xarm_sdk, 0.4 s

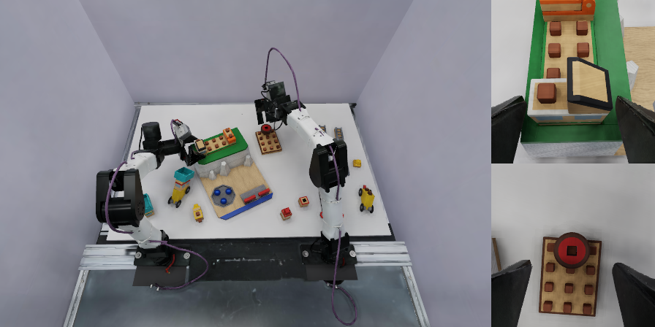R 549 -105 137, 69 20 -70, 27 -96 0, 76. L 392 185 135, 41 -87 -26, -90 -43 0, 88. Camera -173 14 950, 51 -2 -86, -1 -100 1
right.set_servo_cartesian([548.9, -105.1, 137.1, -180.0, -45.9, 15.8])
right.set_gripper_position(717)
left.set_servo_cartesian([391.8, 185.1, 135.4, 179.7, -75.1, -64.4])
left.set_gripper_position(827)

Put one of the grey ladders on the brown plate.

right.set_servo_cartesian([548.9, -105.0, 137.0, -180.1, -45.8, 15.8])
right.set_gripper_position(714)
left.set_servo_cartesian([393.7, 184.8, 141.7, 183.9, -75.6, -68.8])
left.set_gripper_position(821)
